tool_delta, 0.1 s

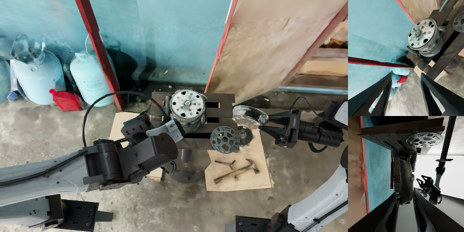R 267 645 268, -93 20 31, -30 9 -95, 30. L -62 583 243, 14 56 81, 47 68 -56, 59. Camera 760, 0 91 41, 100 0 0

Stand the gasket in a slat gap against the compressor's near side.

R503498498501500535470 L522529505508507512499
